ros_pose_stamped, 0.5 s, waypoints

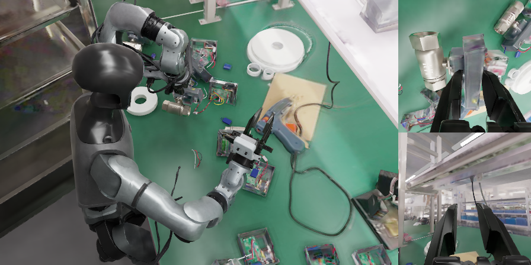R 375 -81 264, 60 54 59, 69 -73 -4, 23. L 225 149 157, 19 30 -93, 53 77 36, 22. Camera 74 -572 972, 15 56 -82, 96 -27 0
right_pose: {position: {x: 0.3750, y: -0.0806, z: 0.2638}, orientation: {x: -0.427, y: -0.152, z: -0.825, w: 0.338}}
right_gripper: {position: 0.0233}
left_pose: {position: {x: 0.2249, y: 0.1491, z: 0.1572}, orientation: {x: 0.292, y: 0.939, z: 0.177, w: 0.047}}
left_gripper: {position: 0.0218}

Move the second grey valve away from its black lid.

right_pose: {position: {x: 0.3751, y: -0.0806, z: 0.2638}, orientation: {x: -0.428, y: -0.151, z: -0.825, w: 0.338}}
left_pose: {position: {x: 0.1803, y: 0.0902, z: 0.1523}, orientation: {x: 0.214, y: 0.959, z: 0.180, w: 0.036}}
left_gripper: {position: 0.0000}
